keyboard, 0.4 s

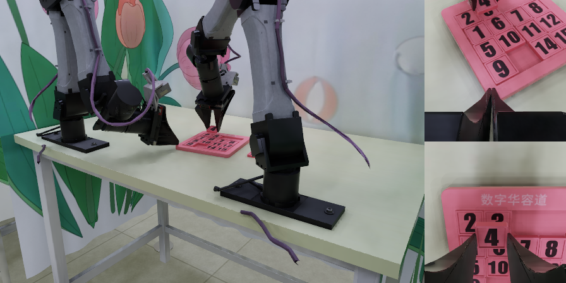R 4 252 952, 18 90 41, 89 3 -46, 30. L -98 268 869, 80 24 54, 55 3 -83, 0. Camera 295, 0 30 95, 100 0 0

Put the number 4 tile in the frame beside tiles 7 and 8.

R> d36 f8 s14 i4 l2 x11
